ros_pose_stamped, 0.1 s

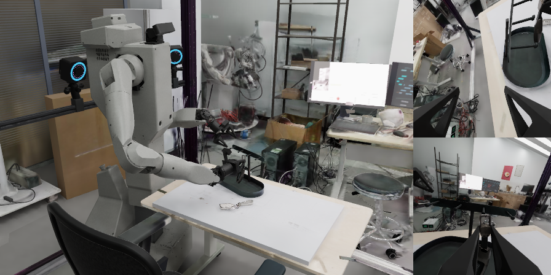R 542 39 166, 51 85 13, 84 -52 16, 22. L 416 260 183, 78 -3 -63, -34 -86 -38, 89. Camera 945 -1668 933, -31 89 -34, 94 33 0
right_pose: {position: {x: 0.5423, y: 0.0385, z: 0.1661}, orientation: {x: -0.546, y: -0.370, z: -0.681, w: 0.318}}
right_gripper: {position: 0.0216}
left_pose: {position: {x: 0.4155, y: 0.2597, z: 0.1827}, orientation: {x: -0.870, y: 0.243, z: -0.418, w: 0.100}}
left_gripper: {position: 0.0892}

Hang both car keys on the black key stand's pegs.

right_pose: {position: {x: 0.5413, y: 0.0430, z: 0.1661}, orientation: {x: -0.544, y: -0.368, z: -0.683, w: 0.320}}
right_gripper: {position: 0.0000}
left_pose: {position: {x: 0.4155, y: 0.2598, z: 0.1826}, orientation: {x: -0.870, y: 0.243, z: -0.418, w: 0.100}}
